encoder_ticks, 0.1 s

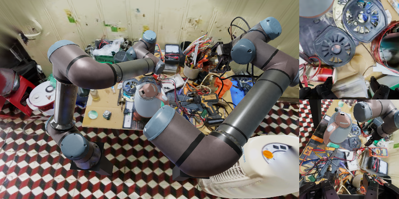R joints 50 -110 101 -77 -65 30, 407 -324 394, 23 36 -91, 90 27 33, 63. L joints 50 -60 91 -123 -84 -17, 612 6 91, 12 5 -99, 37 92 9, 83. Camera -194 -46 1069, 49 2 -87, 6 -100 2
2618,792,3202,1167,1312,2394,63,2619,1365,3081,645,1097,1857,83

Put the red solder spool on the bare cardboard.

2618,792,3202,1167,1312,2394,63,2612,1368,3087,637,1096,1849,84
